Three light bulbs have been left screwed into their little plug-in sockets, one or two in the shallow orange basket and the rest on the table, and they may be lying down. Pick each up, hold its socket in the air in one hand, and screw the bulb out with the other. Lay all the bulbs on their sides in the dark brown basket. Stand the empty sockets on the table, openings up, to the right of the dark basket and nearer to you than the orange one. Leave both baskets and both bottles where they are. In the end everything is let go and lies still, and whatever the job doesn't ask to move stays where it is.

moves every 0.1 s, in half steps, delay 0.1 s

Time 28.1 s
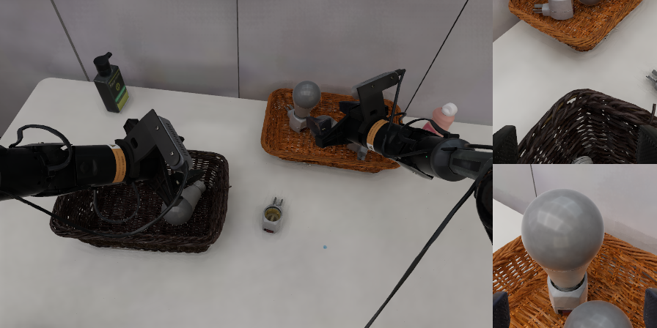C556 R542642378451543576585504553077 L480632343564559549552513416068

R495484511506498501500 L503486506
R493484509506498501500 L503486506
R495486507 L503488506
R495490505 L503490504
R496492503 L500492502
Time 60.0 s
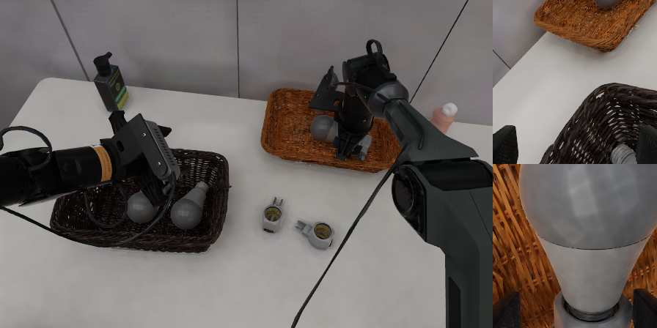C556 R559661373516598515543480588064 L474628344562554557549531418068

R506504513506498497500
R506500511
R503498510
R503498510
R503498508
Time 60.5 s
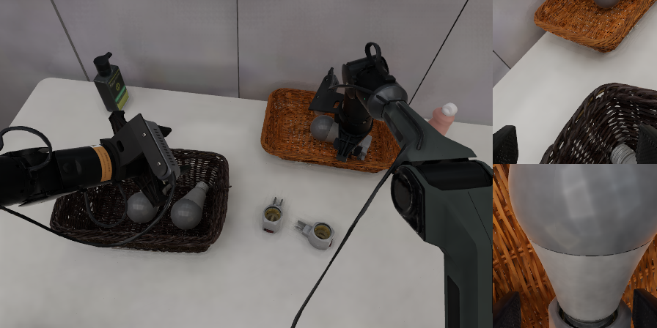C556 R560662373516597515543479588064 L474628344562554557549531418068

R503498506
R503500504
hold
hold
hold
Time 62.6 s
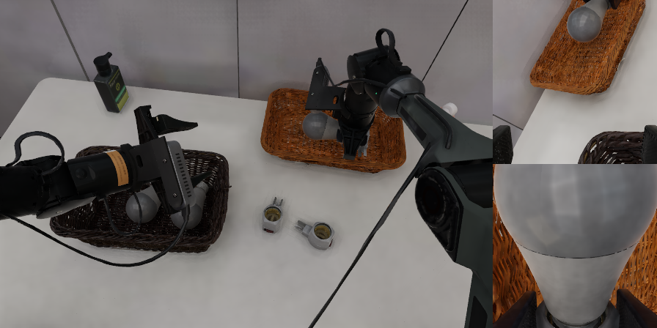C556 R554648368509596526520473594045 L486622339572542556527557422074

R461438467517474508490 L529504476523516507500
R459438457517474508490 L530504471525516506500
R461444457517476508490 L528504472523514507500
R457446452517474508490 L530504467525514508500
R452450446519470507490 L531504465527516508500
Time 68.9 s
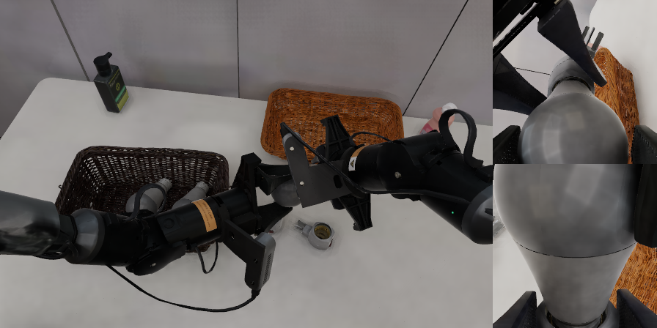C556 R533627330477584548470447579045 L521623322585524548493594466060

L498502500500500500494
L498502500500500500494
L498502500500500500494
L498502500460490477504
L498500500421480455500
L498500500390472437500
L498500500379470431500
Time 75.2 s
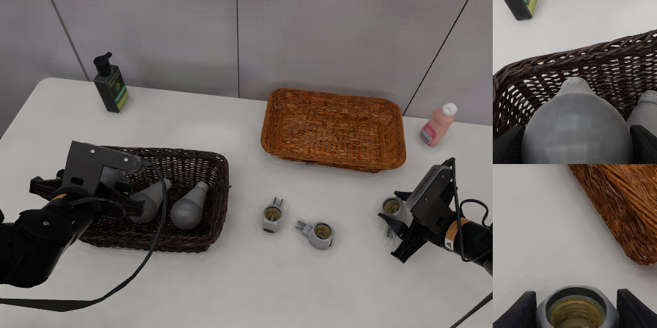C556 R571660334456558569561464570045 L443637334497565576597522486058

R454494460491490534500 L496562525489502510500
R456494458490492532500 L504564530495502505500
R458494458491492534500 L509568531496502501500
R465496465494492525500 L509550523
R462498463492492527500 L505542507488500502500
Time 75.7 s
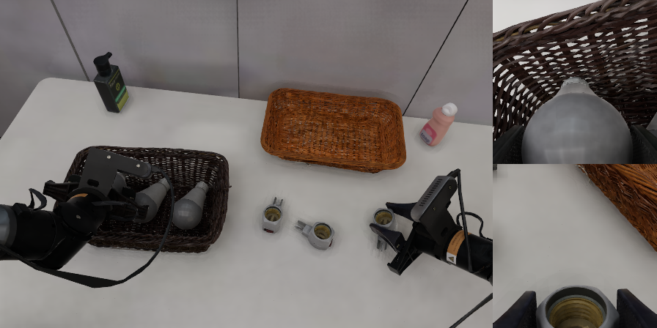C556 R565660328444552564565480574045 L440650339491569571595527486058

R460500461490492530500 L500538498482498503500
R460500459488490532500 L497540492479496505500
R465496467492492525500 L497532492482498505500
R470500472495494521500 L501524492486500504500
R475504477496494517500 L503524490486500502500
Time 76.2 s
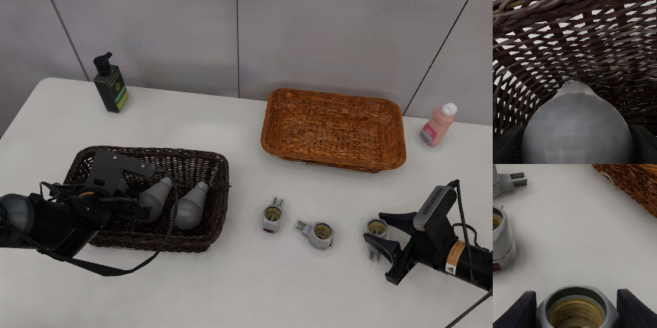C556 R562661324435547560565493576045 L440654339488574566595527486058

R476506477496494515500 L504526485484500500500
R476512477496494513500 L504526483484500500500
R476516475495494511500 L504526483484500500500
R478520475493492509500 L506528483484502500500
R480520475493494507500 L506526485486502500500
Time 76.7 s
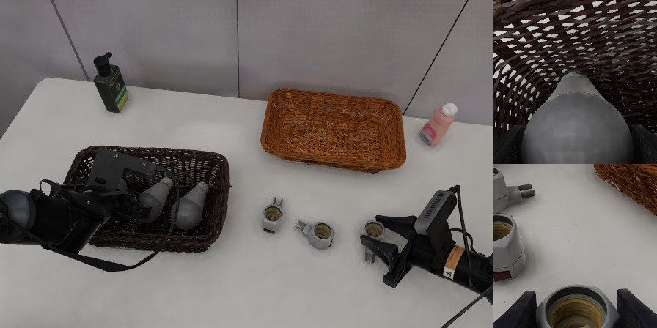C556 R560662323432542560565498576045 L439655338486577562595528486058

R483516478495494505500 L506524487488502500500
R485512480494494501500 L507520491490502499500
R485512480494494501500 L507518493492504499500
R485512480494494501500 L507516495494504499500
R485512480494494501500 L508516497494504501500
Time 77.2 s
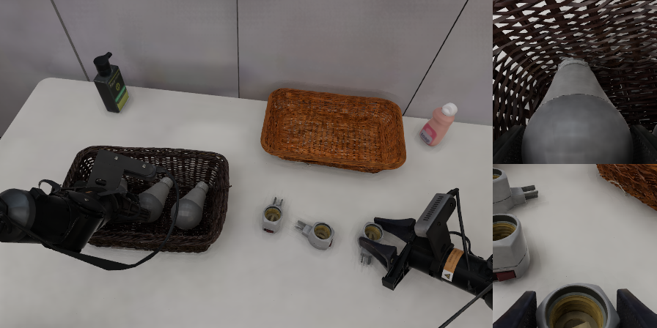C556 R560662322431540560565499576045 L439656337486579559595527486058

R488512484494494499500 L508512497
R490512485496494499500 L506508499
R490512485496496499500 L504504499
R492510487
R494510489
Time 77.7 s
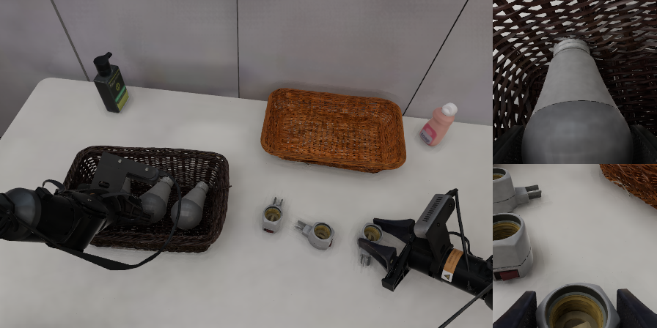C556 R559662322430540559564499577045 L440659336487581557595527484058

R494510489 L500496502
R494510489494498501500 L498496502
R492510489494498501500 L498496502
R492510489494498501500 L498496502
R494510489494498501500 L498496502
R494510489494498501500 L496496503
R494510489494498501500 L496498503
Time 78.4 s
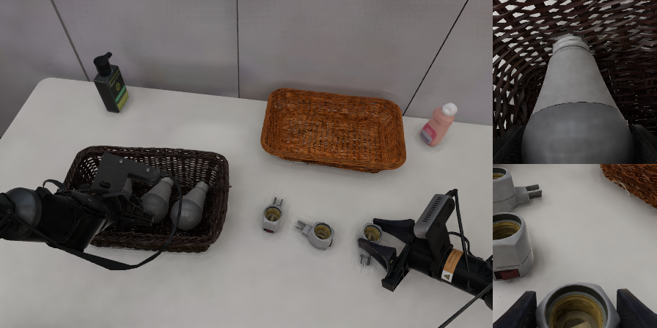C556 R559662322430540559564499577045 L440659336488581557595526483058

R494510489494498499500
R494510489
R494510489
R495508491
R495506491
R495506493
R497504494
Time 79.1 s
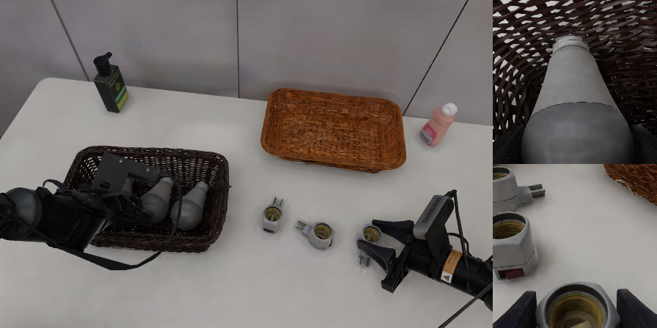C556 R559663321429540558564500577045 L440659336487581557595527483058

R497504496
R497504496
R497504496498500500519 L500498500500500500514
R497504496498500500520 L500500500500500500509
R499492504502500502511
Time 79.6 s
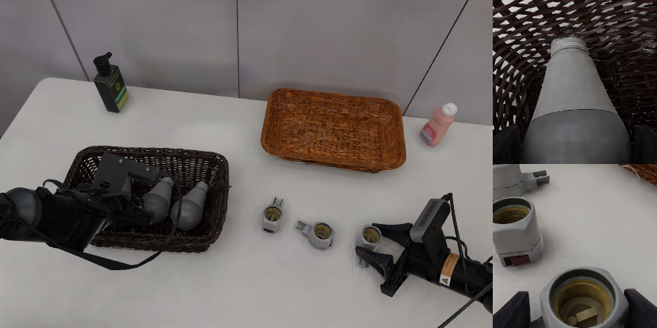C556 R558665319430544556563502577058 L440659336487581557595527484067

R499486508507500503500
R501488508507500503500
R501488508507502503500
R501488508507500503500
R501488508
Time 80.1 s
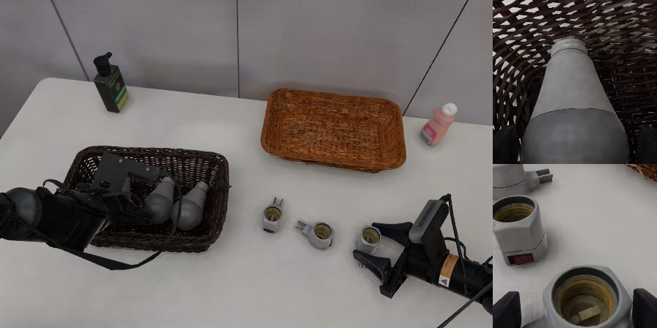C556 R558665319429543556563502578064 L440659336487581557595527484068

R503492506
R501496504
hold
hold
hold
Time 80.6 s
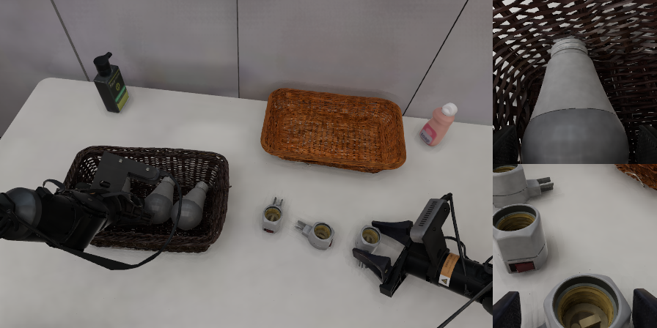C556 R558664320429541556563502578064 L440659336487581557595527484068

R502484502 L504480499504502497500
R504466501500502498500 L506462499508504497500
R512438496500506498500 L511432494517510493500
R517418490498510498500 L512416486525512492500
R518410483500512498500 L501404478531512491500
R517410479502512498500 L486398474533510493500
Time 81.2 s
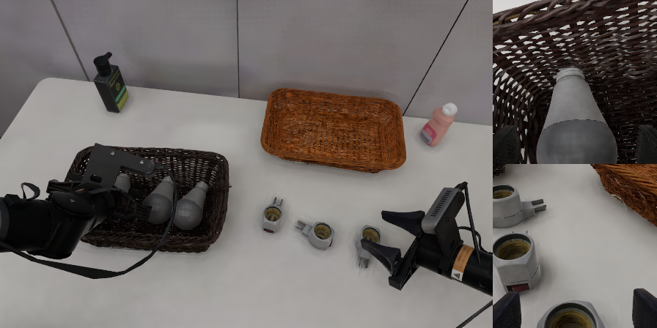C556 R560653320431542560565498576064 L442647336494575566596523482068

R515422480502512498500 L478410475532508495500
R511434478502510498500 L476426475528506498500
R504460485500508498500 L481460482516504500500
R501482490 L488484490506502501500
R499496494 L495498495
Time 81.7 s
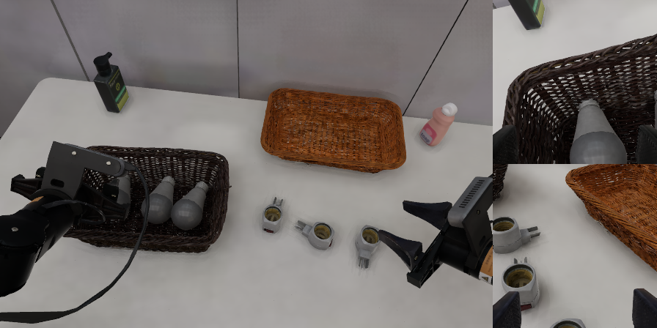C556 R563640317436542565569494572064 L440631332501560580596522482068

R499500494 L497500496
R499500494 L497502496
R499500494 L497502496
L497502496
L497502496
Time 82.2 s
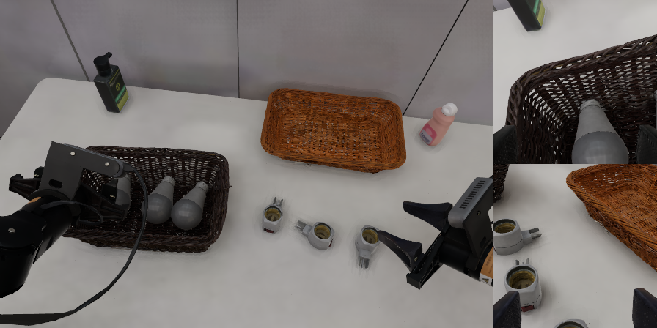C556 R562639317436542565570495572064 L440631332501560580596523481068

hold
hold
hold
hold
hold
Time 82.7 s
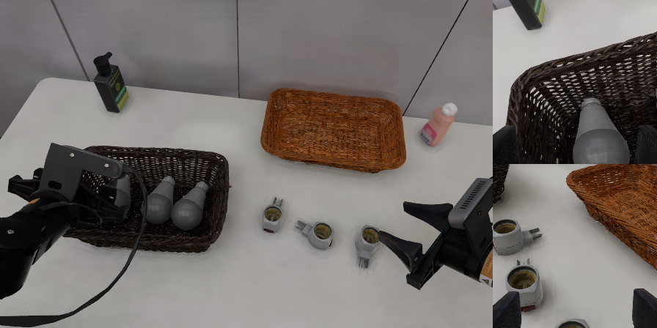C556 R562639316436542565570495571064 L439631332501560580596523481068

hold
hold
hold
hold
hold
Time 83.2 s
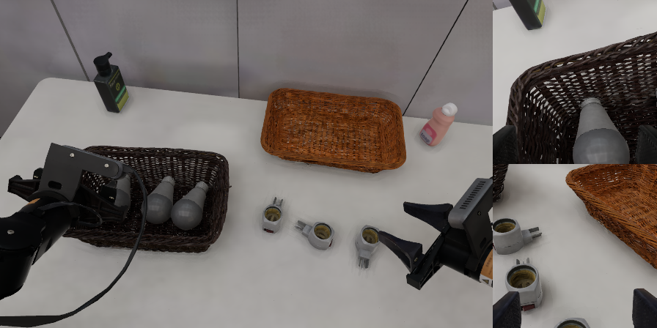C556 R562639316437542565570495571064 L439631332501560580596523481068

hold
hold
hold
hold
hold
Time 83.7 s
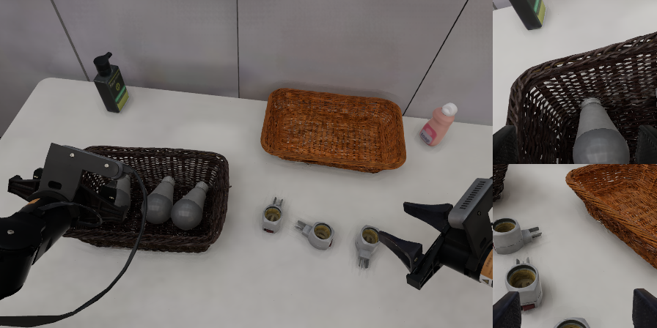C556 R562639316437542565570495571064 L439631332501560580596523481068

done
